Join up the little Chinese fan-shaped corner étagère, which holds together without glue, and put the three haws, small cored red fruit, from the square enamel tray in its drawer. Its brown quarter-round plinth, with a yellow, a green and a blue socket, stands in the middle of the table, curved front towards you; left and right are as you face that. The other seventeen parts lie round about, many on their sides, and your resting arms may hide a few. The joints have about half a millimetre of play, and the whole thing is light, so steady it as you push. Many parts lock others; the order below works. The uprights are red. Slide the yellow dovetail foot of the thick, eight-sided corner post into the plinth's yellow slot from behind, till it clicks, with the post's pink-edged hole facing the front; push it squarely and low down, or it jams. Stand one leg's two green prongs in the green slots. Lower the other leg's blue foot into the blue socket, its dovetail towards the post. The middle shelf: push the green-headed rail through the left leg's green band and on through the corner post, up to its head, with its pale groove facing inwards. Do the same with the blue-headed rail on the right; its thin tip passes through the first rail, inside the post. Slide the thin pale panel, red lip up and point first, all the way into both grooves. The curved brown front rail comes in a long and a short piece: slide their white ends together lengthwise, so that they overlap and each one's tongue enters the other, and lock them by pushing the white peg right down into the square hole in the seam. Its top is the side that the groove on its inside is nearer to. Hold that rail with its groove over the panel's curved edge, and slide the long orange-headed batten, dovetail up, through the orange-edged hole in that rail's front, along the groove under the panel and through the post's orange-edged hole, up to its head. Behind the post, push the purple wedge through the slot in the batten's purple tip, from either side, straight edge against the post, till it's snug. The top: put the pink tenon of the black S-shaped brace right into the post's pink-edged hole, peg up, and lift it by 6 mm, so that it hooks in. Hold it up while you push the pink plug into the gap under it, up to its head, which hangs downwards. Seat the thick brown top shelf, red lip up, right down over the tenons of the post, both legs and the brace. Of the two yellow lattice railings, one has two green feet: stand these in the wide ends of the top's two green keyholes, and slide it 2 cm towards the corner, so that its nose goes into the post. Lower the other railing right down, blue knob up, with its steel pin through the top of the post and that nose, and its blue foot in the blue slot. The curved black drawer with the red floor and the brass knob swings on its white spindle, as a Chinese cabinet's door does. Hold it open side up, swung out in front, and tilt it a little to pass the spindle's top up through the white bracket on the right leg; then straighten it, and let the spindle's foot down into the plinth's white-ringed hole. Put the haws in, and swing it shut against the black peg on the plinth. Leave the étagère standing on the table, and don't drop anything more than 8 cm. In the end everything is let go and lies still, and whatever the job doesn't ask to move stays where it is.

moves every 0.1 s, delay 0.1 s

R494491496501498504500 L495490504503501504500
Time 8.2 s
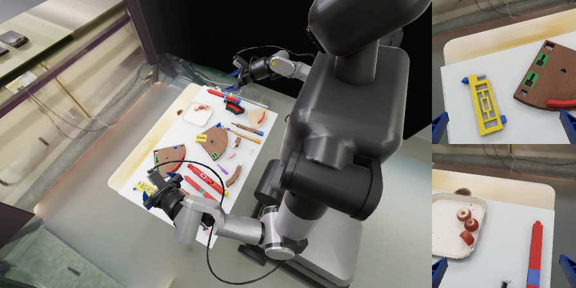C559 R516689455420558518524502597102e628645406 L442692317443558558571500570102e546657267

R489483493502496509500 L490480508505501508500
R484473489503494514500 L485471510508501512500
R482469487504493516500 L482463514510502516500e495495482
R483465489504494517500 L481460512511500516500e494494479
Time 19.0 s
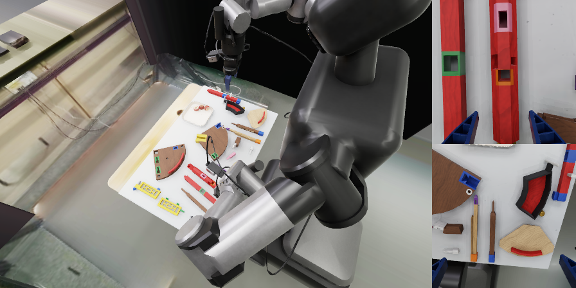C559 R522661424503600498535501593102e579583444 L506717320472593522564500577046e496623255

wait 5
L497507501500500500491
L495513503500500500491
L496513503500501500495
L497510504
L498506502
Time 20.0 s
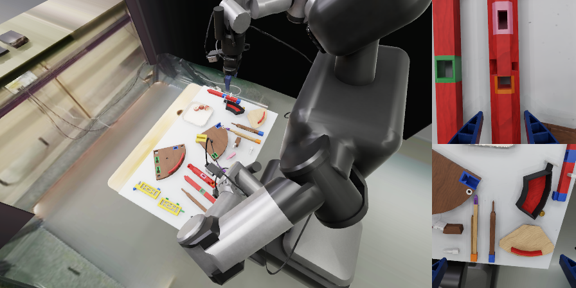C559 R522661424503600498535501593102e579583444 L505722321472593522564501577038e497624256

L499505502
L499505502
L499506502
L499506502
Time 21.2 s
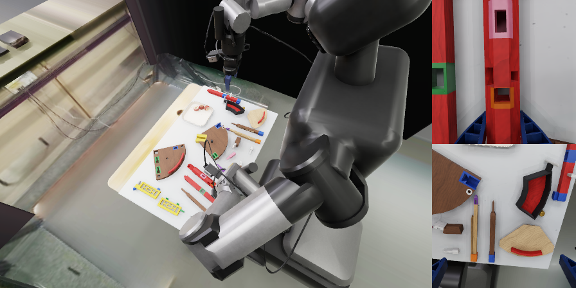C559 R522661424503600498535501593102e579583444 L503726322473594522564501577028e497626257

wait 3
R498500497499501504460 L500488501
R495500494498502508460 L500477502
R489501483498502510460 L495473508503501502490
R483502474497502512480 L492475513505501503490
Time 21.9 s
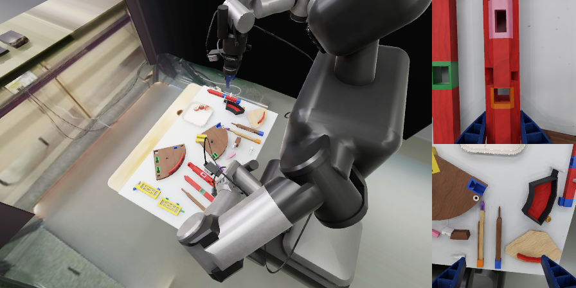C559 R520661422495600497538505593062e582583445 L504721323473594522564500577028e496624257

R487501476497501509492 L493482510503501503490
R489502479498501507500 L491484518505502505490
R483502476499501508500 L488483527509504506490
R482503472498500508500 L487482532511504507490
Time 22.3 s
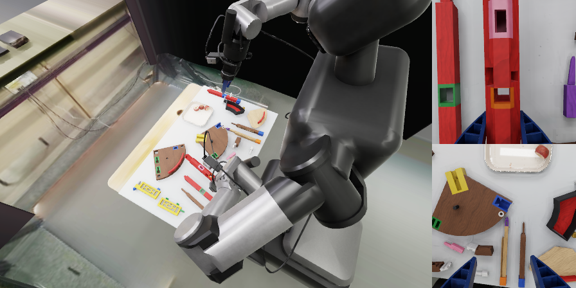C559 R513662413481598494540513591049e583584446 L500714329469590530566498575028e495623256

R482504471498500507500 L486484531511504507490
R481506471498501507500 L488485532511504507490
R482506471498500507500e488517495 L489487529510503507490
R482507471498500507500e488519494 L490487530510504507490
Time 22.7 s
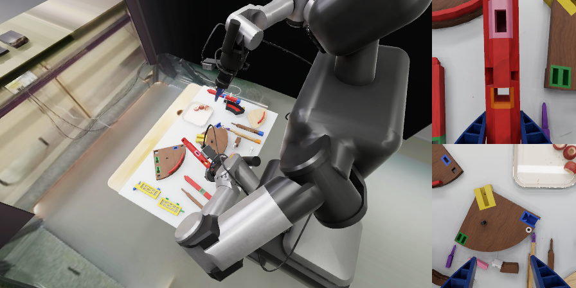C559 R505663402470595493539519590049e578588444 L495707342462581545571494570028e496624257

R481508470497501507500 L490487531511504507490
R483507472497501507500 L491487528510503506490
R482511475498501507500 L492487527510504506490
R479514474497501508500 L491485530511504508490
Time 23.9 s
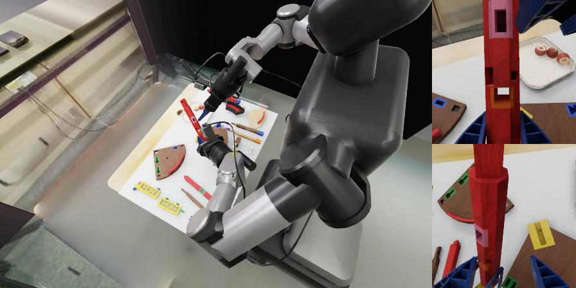C559 R487673384445583489537535586049e571604438 L486691374455541579584490553028e501634262

R501500498 L498494508504501503490
L499495507503501502490
L499495507503501502490
L499495506503501502490
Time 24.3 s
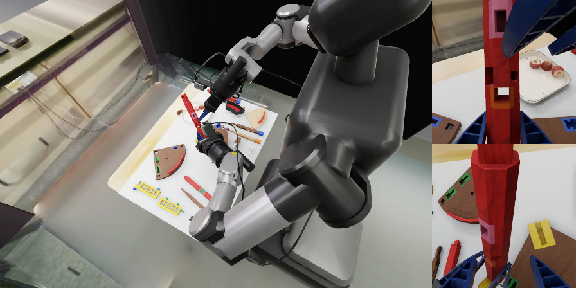C559 R487673384445583489537535586049e571604438 L485689378455535582585490551028e502636263

L500495506503501501490
L499496505503501501490
L500496505503501502490
L499496504503501502490
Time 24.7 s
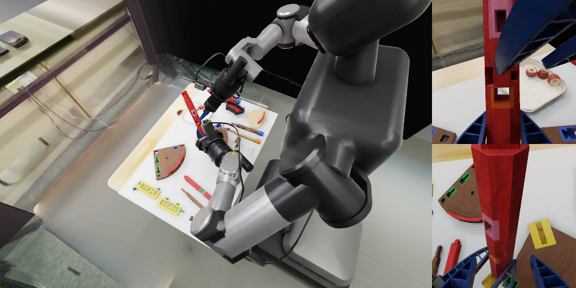C559 R487673384445583489537535586049e571604438 L485687381455530584586490549028e503637264

L500497503
hold
hold
hold
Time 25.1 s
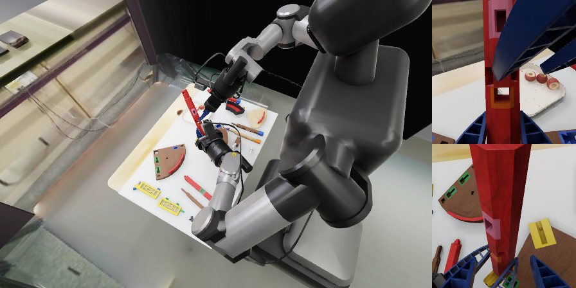C559 R487673384445583489537536586049e571604438 L485687381456528585587490548028e503637264

R496506499
R492511498499500499500
R492513498
R495509499
R496507499
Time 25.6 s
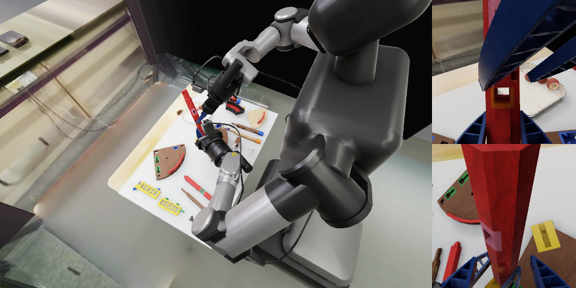C559 R484677383446583488537536586049e569606437 L485686381456528585587490548028e503637264

R496506500
R496507500
R496507500
R496507499
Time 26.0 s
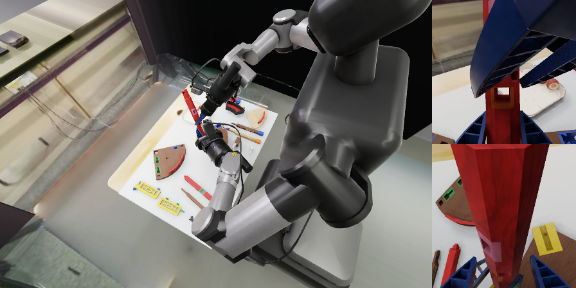C559 R483679383446583488537536585049e568607436 L485686381456528585587490548028e503637264

R496505500
R498503500500500500460
R499502501500500500460
R500501500500500500466
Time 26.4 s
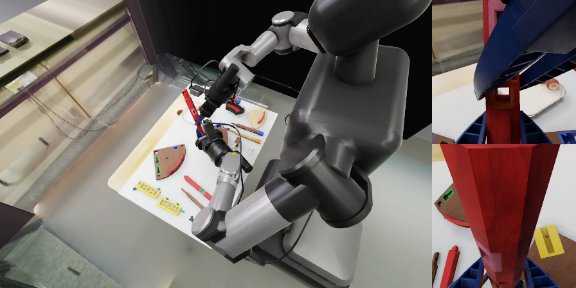C559 R482680383446583488537536585031e568608435 L485686381456528585587490548028e503637264

R499501500500500500473
R500501500500500500473
R500501500500500500473
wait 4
L501500500500500500515
L501500500500500500515
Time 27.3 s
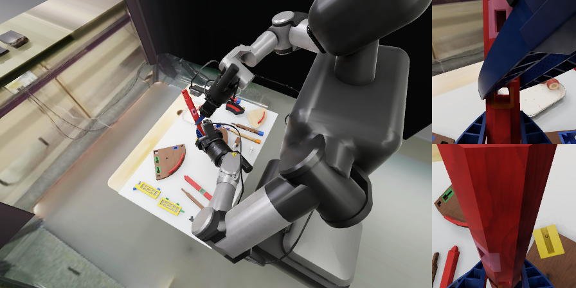C559 R482681383446583488537536585028e568608435 L485686381456528585587490549028e503637264

L500500500500500500513
hold
hold
hold
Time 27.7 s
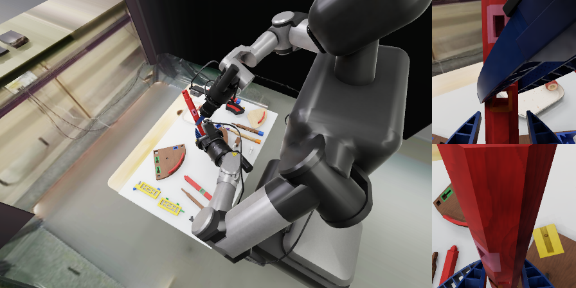C559 R482681383446583488537536585028e568609435 L485686382456528585587490548042e504637263

hold
L506498486
L513493474
L514494471
R490500501502503503490 L508498484
R480501502504507506490 L503501494
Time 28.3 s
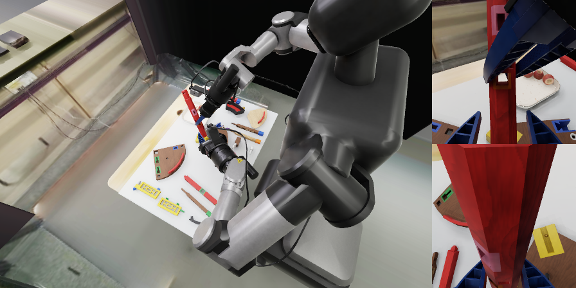C559 R481681383445583489538536585028e567609434 L489684374456528585587490548042e505636257

R474506502505506507490
R471511503507504507490
R472512505507504506490
R472515505507499506490
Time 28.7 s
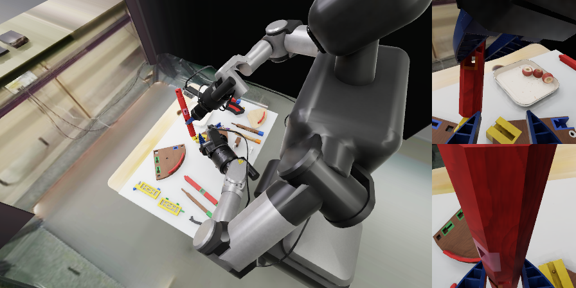C559 R469682384435576501540533585028e562614428 L489684373456528585587490548042e505635256

R471517509508495507490
R477516509508495506490
R482518508508491505490
R482519508508487505490
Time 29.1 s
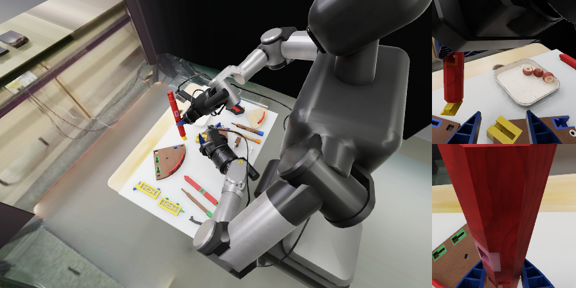C559 R457687387428569503531528591028e559617423 L489684373456528585587490548042e505635256

R487520512508486505490
R492518509507485505490
R498517508507484504490
R501515511507484504490
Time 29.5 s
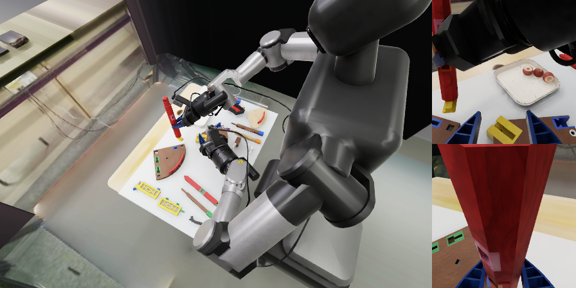C559 R452694388422562493507520598028e559619423 L489684373456528585587490548042e505635256

R503513510506484504490
R505511509506484504490
R507510507505484504490
R509510507505484504490
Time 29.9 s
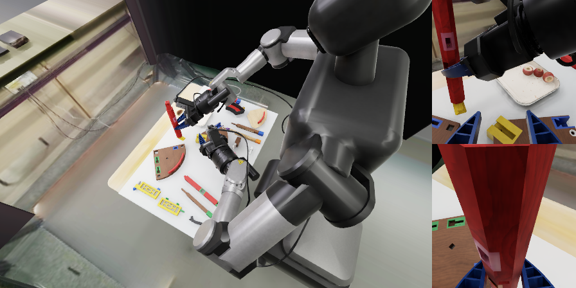C559 R453698390422558478482513597028e560618424 L489684373456528585587490548042e505635256

R512509507505483504490
R513509506504483503490
R515508506504483503490
R514507505504484504490
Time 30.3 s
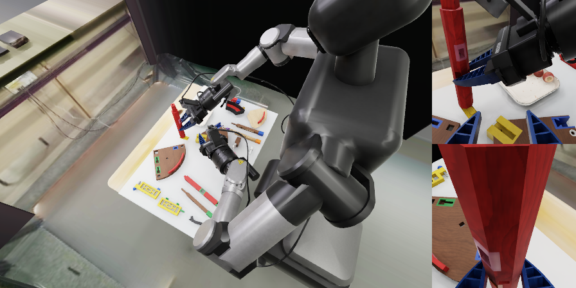C559 R457701391426555461457506590028e560617425 L489684373456528585587490548042e505635256

R510505503502491502490
R509505502502493501490
R510504499502492502490
R507504502501494501490
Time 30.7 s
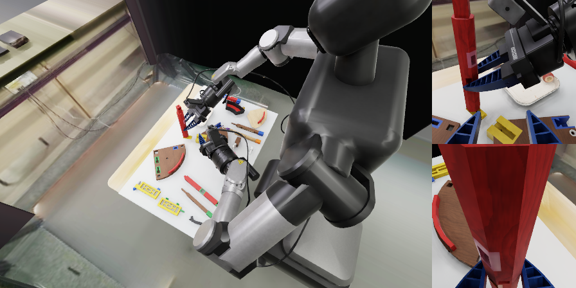C559 R461702391431553451443501582028e560617424 L489684373456528585587490548042e505635256

R506504501
R505504501
R506505500
R507505501
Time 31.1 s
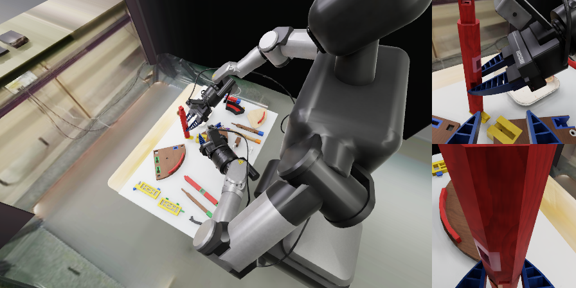C559 R464703391433553449440501580028e560618424 L489684373456528585587490548042e505635256

R506504501
R504502501
hold
hold
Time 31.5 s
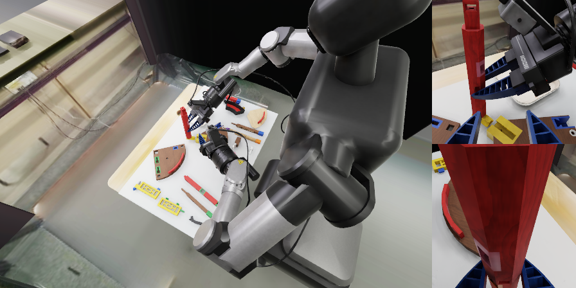C559 R465704391433553449440501580028e562619425 L489684373456528585587490548042e505635256

hold
hold
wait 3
R501499500
R503499500
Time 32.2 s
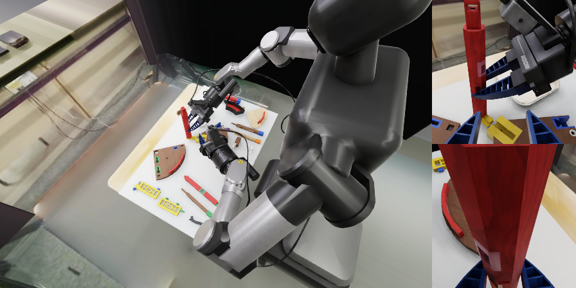C559 R466704391433553449440501580028e562618425 L489684373456528585587490548042e505635256

R505499500
R506500499
R506500499
R506500499
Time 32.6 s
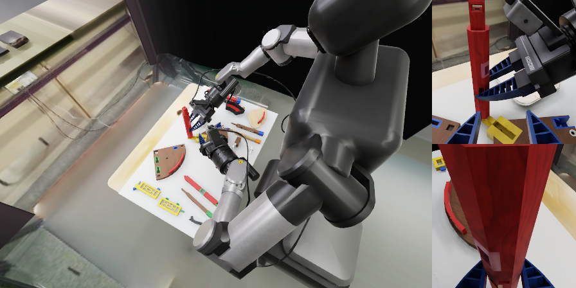C559 R467704391432553449440500580028e563618427 L489684373456528585587490548042e505635256

R504500500
hold
hold
hold
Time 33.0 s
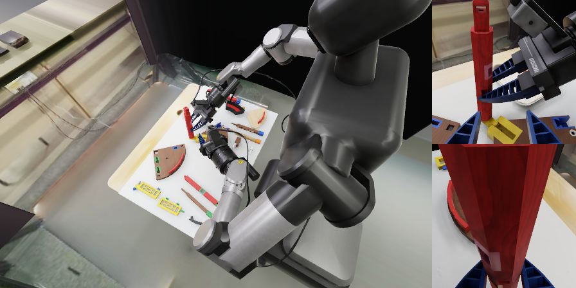C559 R469704391433553449440501580028e565618428 L489684373456528585587490548042e505635256

R502500499
R505500499
R507500499
R507500499
R504500499
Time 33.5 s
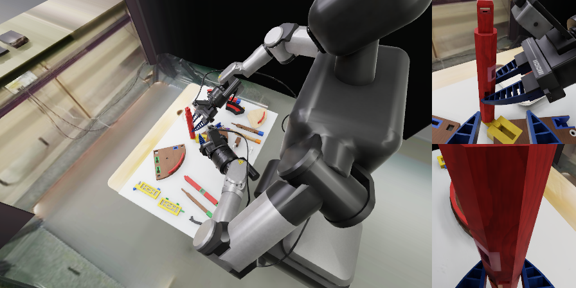C559 R471704391432553449440500580028e566617429 L489684373456528585587490548042e505635256

hold
hold
hold
L496508501497502499505
L493516502495505498505
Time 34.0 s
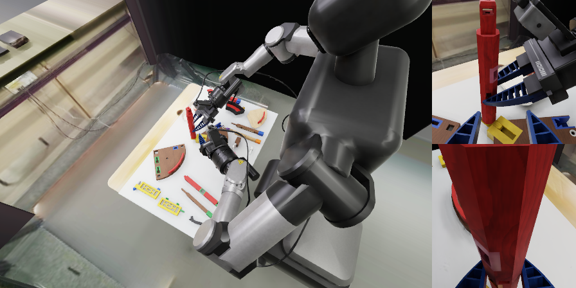C559 R471704390433553449440501580028e567617430 L489684373456529585587490548043e505635256

R500500500500500500519 L487524505496506499500
R500500500500500500519 L484530507496505499500
R500500500500500500516 L486525506497503499500
R511493508 L486522509498503499500
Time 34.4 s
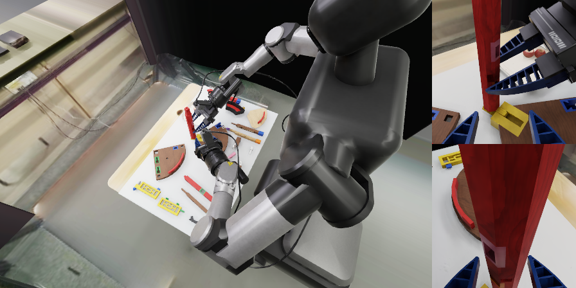C559 R471704390432553449440501580045e568617430 L485695374463536586590491542046e504635259

R521486515 L486526511498504499500
R522485519 L486524510498503499500
R518489511500503498500 L486524512497503499500
R515493507501507496500 L485526516497504499500
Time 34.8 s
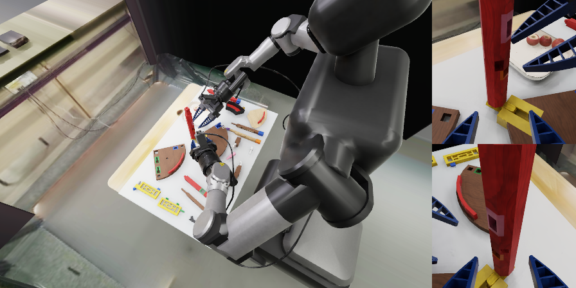C559 R478699396432554450441501581046e574612436 L480706377469539586592490538046e505639264

R512495503501506496500 L486521516498503500500
R522496500501509494500 L489516516498503499500
R532498499501513492500 L492515517497503498500
R527498495500510494500 L492508514
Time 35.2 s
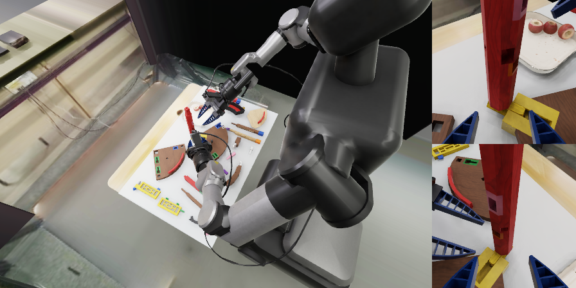C559 R485698398431560461452502588046e581608441 L476715383474543586594490533046e507643272

R526502492500509495500 L494503514
R530505491501511494500 L497505514
R533508489501511493500 L497504515
R530509486500510494500e514510499 L497504514
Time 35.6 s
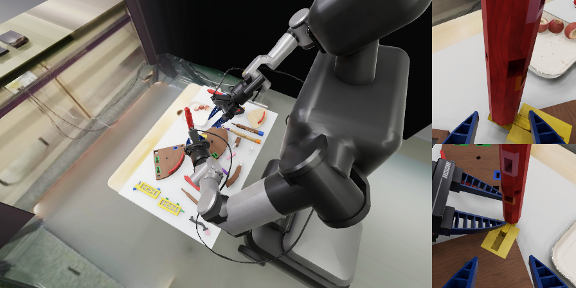C559 R497699396431567473467504594046e591610443 L474718388474544586594490533046e506643280

R531512485500511494500e511513496 L496504514
R533515484501510493500 L496504515
R530517481501511493500 L498502510
R527518481501512493500 L500500505
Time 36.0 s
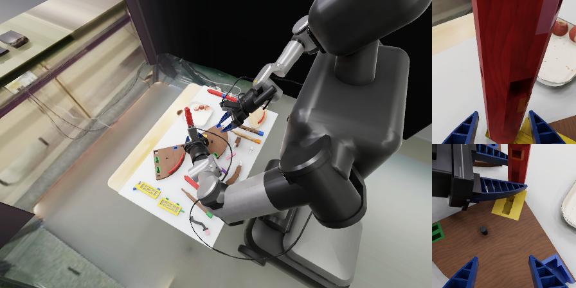C559 R509704392434574486483504598046e596616442 L472720393475544586594490533046e505642287

R524517482500510494500
R519520485500511494500 L500498502
R515523488501512493500 L500498502
R512521488501510494500 L499498502
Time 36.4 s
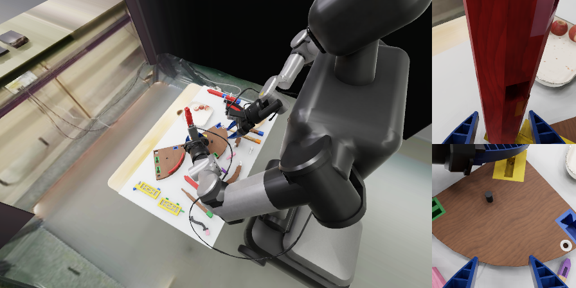C559 R518712387440580498500502600046e597626436 L472720393475544586594490533046e505642288

R506518493501509495500 L499499501
R502516496500508495500
R500513497500506496500
R499507499501504498500
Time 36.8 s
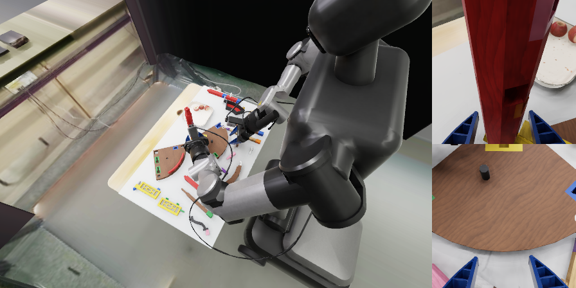C559 R521719384446584506512501599046e594633430 L472720393475544586594490533046e505642288

R498506499
R497507500
R498508500
R498507499
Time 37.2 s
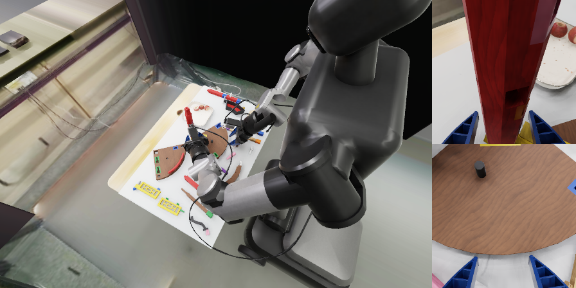C559 R520721384447585508515500599046e593635428 L472719394475544586594490533046e505642288

R498507499
R498507499
R499505499
R500503499
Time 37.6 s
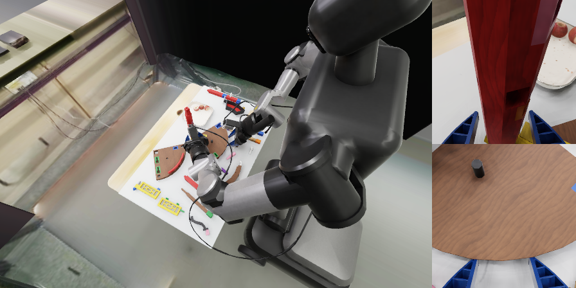C559 R519723384447585508515500599046e592636427 L472719394475544586594490533046e505642288

hold
hold
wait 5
L504500500
L508500500
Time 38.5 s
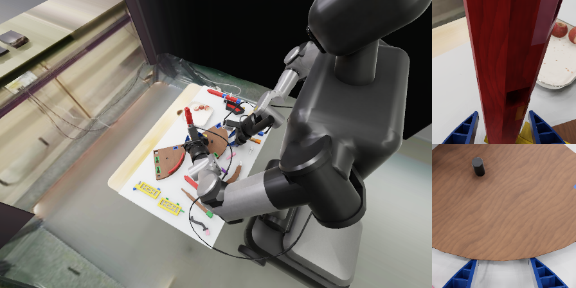C559 R519724384447585508515500599046e592636426 L472719394475544586594491533046e505642288

L509501499
L507501498
L506500499
L506501498
